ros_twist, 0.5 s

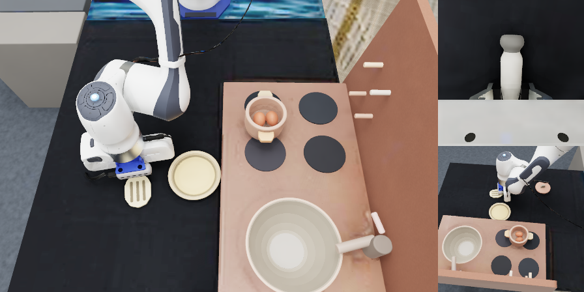R 628 -131 14, -1 -1 -100, -18 98 -1, 21. Camera 946 94 737, -46 -2 -89, -1 100 -2

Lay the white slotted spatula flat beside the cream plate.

twist: {linear: {x: 0.000, y: -0.002, z: 0.002}, angular: {x: -0.02, y: 0.00, z: 0.01}}
gripper: {position: 0.019}
